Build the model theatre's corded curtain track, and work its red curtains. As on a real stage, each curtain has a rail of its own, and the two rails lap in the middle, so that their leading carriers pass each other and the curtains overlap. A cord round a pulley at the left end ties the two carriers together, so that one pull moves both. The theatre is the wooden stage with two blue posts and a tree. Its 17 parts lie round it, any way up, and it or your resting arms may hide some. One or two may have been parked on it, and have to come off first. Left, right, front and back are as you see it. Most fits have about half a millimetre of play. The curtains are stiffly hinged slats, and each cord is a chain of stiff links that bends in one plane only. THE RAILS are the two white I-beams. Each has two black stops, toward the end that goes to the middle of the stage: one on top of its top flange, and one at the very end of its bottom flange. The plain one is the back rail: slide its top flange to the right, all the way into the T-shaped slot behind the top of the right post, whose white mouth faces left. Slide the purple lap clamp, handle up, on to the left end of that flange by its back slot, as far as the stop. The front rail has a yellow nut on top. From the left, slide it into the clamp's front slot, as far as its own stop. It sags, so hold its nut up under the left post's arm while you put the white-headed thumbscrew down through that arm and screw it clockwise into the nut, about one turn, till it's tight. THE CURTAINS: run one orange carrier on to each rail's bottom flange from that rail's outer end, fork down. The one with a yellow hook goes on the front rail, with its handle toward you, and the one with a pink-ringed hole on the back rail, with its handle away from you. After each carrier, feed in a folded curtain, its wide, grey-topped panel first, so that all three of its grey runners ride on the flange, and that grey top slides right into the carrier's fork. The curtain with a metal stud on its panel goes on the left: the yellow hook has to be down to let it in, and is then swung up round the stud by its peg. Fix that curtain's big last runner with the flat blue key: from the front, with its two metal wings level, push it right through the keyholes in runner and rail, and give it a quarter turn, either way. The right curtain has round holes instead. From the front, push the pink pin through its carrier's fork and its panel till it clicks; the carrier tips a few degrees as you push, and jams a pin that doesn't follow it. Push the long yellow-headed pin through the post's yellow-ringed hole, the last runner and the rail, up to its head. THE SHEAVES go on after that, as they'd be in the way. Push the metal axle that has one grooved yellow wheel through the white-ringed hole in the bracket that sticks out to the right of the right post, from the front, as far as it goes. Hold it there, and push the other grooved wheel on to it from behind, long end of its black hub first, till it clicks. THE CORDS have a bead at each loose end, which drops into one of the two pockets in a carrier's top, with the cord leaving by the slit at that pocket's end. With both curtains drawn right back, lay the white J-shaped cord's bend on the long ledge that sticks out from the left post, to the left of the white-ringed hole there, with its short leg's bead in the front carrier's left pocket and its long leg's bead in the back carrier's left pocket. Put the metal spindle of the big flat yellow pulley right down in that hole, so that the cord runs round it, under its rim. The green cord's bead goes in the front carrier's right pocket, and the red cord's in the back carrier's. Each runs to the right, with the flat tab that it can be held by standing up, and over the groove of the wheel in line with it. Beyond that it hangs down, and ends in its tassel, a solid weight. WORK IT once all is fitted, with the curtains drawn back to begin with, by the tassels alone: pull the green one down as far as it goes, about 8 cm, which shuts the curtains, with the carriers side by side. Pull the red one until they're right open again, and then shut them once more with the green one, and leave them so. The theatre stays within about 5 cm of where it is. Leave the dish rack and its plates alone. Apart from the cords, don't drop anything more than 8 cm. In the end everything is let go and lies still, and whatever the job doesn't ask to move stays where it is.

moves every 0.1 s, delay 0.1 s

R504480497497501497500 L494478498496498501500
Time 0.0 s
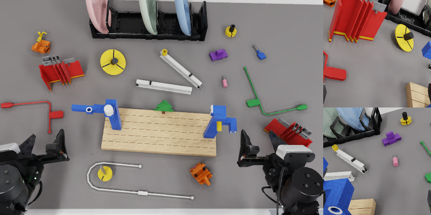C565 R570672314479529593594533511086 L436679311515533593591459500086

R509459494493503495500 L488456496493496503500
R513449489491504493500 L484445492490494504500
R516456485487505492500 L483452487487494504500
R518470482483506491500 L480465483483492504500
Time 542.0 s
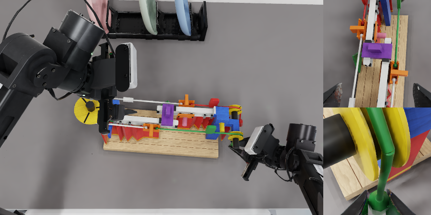C565 R558697314436566540554501584016 L491633315558580514502515401059

R503519500
R503521498498502497490
R503514498498502497490
R504513498498502497490
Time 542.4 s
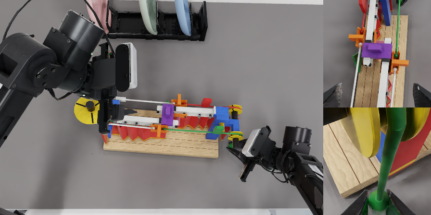C565 R558702315436565540553500585016 L491633315558580514502515401059

R504514497497501498490
R504515497497501498490
R504512497498501497490
R504512498498501497490
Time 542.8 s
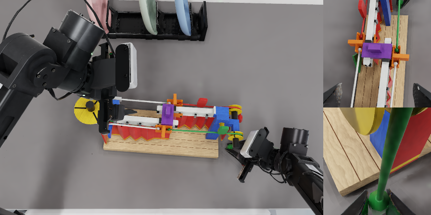C565 R557705315436565540553501585016 L491633315558580514502515401059

R504513497498501497490
R504514497498502497490
R504511497498502497490
R503509496496501497490
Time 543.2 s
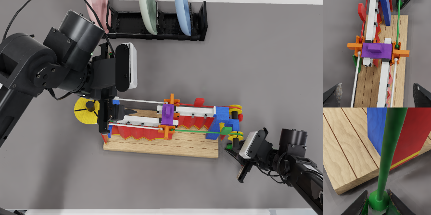C565 R558706315436565541553499585016 L491633315558580514502515401059

R503508495496501497490
R504508495496502497490
R504507496497502497490
R504507496496502498490
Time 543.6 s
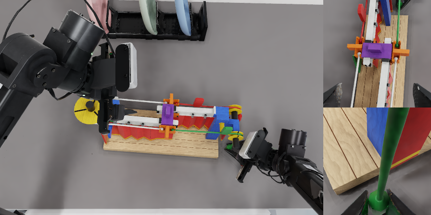C565 R557707315436565541553499585016 L491633315558580514502515401059

R503507496496501498490
R503506497497501498490
R504505497498501498490
R504505498498501498490
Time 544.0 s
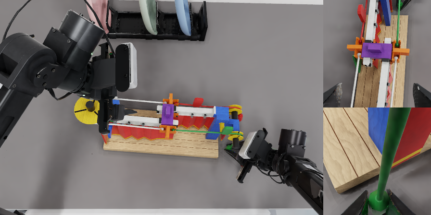C565 R557707315436565540553500585016 L491633315558580514502515401059

R503505497498501498490
R503505497498501497490
R503505498498501497490
R503505498498501498490
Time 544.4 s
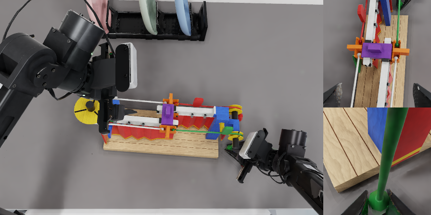C565 R558707315436566540553500585016 L491633315558580514502515401059

R503505498498501498490
R502505498498501498490
R502505498498501498490
R503505498498501498490
R503505498498502498520
R503505498498501498520
R501503498499501499515
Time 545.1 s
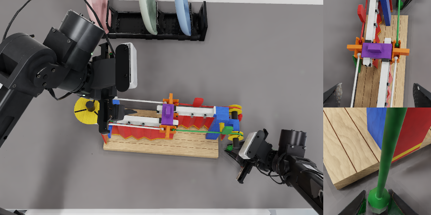C565 R559709314438568539554501584026 L491633315558580514502515401059

R496493504503499502500
R497494504503499502500
R497494504503499502500
R497494503503498502500
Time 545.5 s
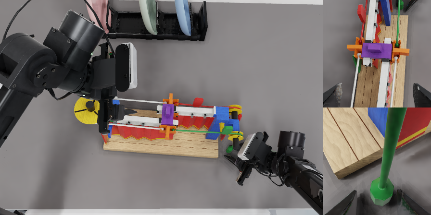C565 R559710313440570539555502583034 L491633315558580514502515401059

R501489500502498503500
R505484497502498503500
R510480493501498503500
R513479489500498502500
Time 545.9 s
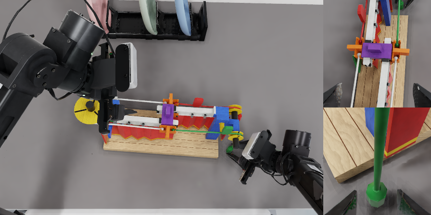C565 R561706313438567540555501584034 L491633315558580514502515401059

R513474490499498505500
R512469492498497507500
R510464499499496509500
R509462503499495510500
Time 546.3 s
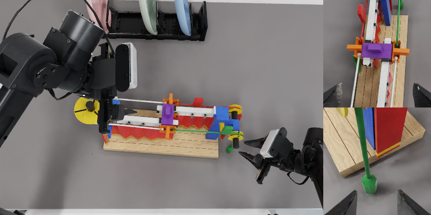C565 R567695312433564539554505584034 L491633315558580514502515401059

R507464514501494508500
R506468522503492505500
R503481523504493502500
R499492517503495501500
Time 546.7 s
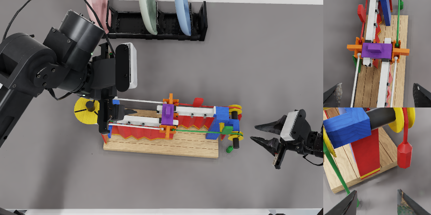C565 R571683320427558536548506588034 L491633315558580514502515401059

R498498512502496500500
R499498511502497499500
R499498509502497499500
R499498508
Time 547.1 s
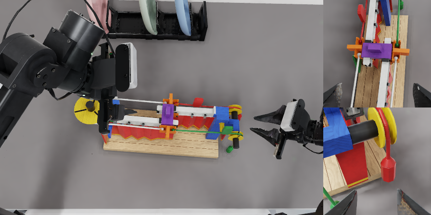C565 R570682325425557534543503590034 L491633315558580514502515401059

R500499507501498500500
R500499507501498499500
R500499507501498499500
R500499504
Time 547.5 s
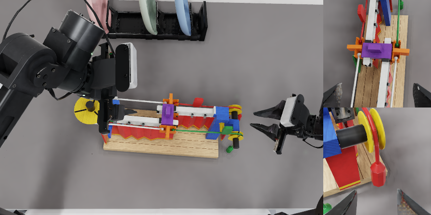C565 R571681328425557533541501591034 L491633315558580514502515401059

hold
hold
hold
hold
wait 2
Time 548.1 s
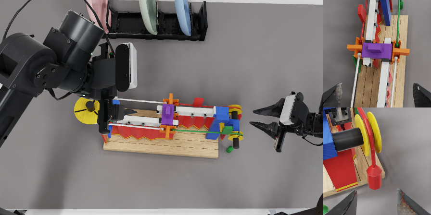C565 R570681329425557533540500592034 L491633315558580514502515401059

hold
hold
R494505503
R487510505
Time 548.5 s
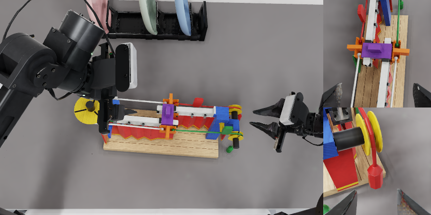C565 R570681329425557533540500592034 L491633315558580514502515401059

R485512506
R488509506
R491507505
R495505503
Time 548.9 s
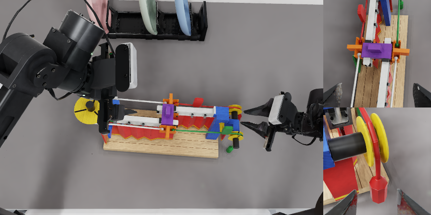C565 R565685330425558532539500592034 L491633315558580514502515401059

R496504503
R495504503
R494505502500500501500
R494506502
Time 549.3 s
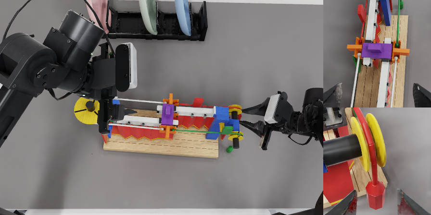C565 R563686332425558532539500592034 L491633315558580514502515401059

R494506502
R496504502
R498502501
hold
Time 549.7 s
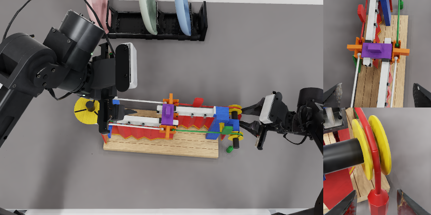C565 R561688332424557532539500592034 L491633315558580514502515401059

hold
hold
hold
hold
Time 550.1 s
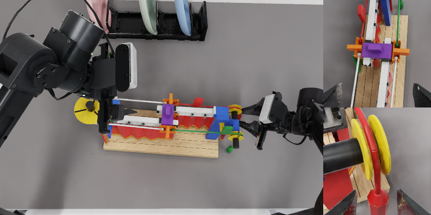C565 R561688332424557532539500592034 L491633315558580514502515401059

R500500500500501500466
R500500500500500500466
R500500500500500500481
R500500500500500500485
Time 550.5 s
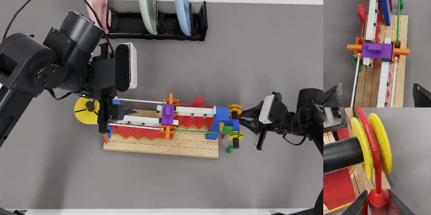C565 R561688332424557532539501592016 L491633315558580514502515401059

R500500501500500500485
R500500500500500500485
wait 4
R498507501
R496515501
R497521501
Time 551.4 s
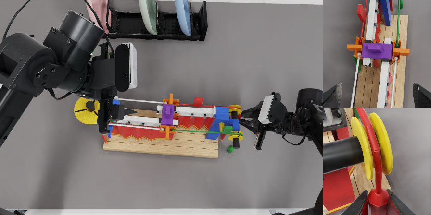C565 R560689332424556532539500592016 L491633315558580514502515401059

R500525500
R503530500498502497490
R503532500498502496490
R504524499498501496490
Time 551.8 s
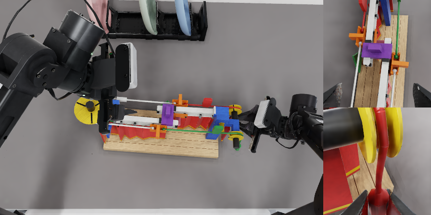C565 R559696332422553533539500592016 L491633315558580514502515401059

R505520500498501496490
R504521499498501496490
R503521499498501496490
R504517498498502496490
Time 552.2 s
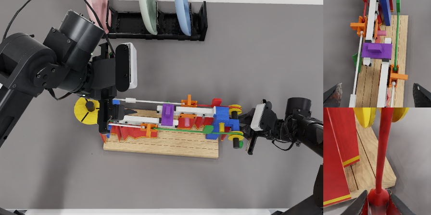C565 R559701333422553532538500592016 L491633315558580514502515401059

R504515498498502496490
R503515498498501497490
R503514498498501497490
R503514498498501497490
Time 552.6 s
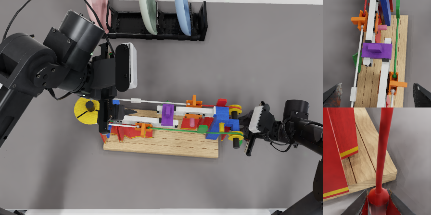C565 R559704333422554532538500592016 L491633315558580514502515401059

R503516498497501496490
R504517497497502496490
R505515496497502495490
R504512497497502496490
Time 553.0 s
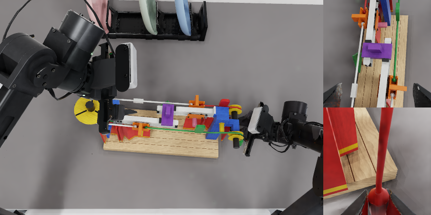C565 R559706333422553533538499593016 L491633315558580514502515401059

R503510497497501496490
R503509497496501496490
R503509496496502496490
R504509497497502496490
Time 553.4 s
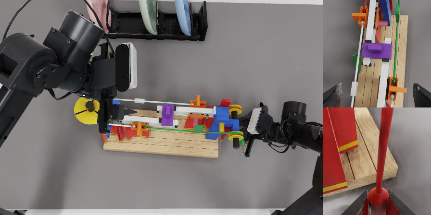C565 R559706333422553533538499593016 L491633315558580514502515401059

R504508498497502497490
R502504499
R502502499
R502502500
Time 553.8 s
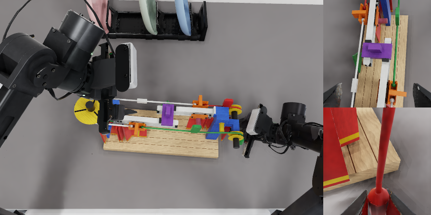C565 R559708332423556532539500592016 L491633315558580514502515401059

R502502500
R501502500
R501502500
hold
hold
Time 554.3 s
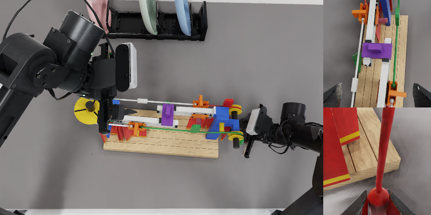C565 R559708332424556532539500592016 L491633315558580514502515401059

hold
hold
hold
hold
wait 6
